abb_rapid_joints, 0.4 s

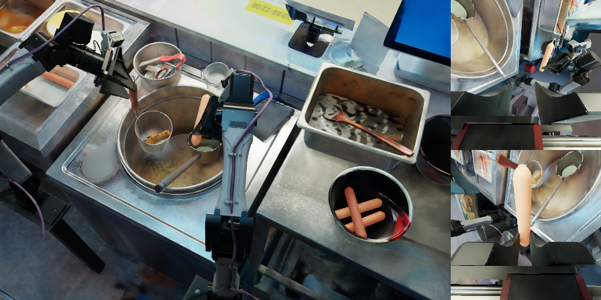R joints 23 102 115 -71 -34 19, 313 -96 301, 18 68 -71, 31 -72 -62, 20. L joints -12 90 96 -53 42 -48, 327 131 326, 35 -76 -54, 12 -54 83, 50. Camera -178 -437 1218, 45 24 -86, 47 -88 0
T_ROB_R: MoveAbsJ [22.7,102.2,114.7,-70.9,-33.8,18.7], vmax, fine, tool0;
T_ROB_R: g_MoveTo 20.1;
T_ROB_L: MoveAbsJ [-12.4,90.0,95.7,-52.6,42.0,-47.9], vmax, fine, tool0;
T_ROB_L: g_MoveTo 50.3;

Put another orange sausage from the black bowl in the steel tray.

T_ROB_R: MoveAbsJ [35.4,101.5,100.0,-40.2,-38.7,52.9], vmax, fine, tool0;
T_ROB_R: g_MoveTo 0.6;
T_ROB_L: MoveAbsJ [-22.2,93.3,90.9,-38.9,39.6,-56.0], vmax, fine, tool0;
T_ROB_L: g_MoveTo 50.8;
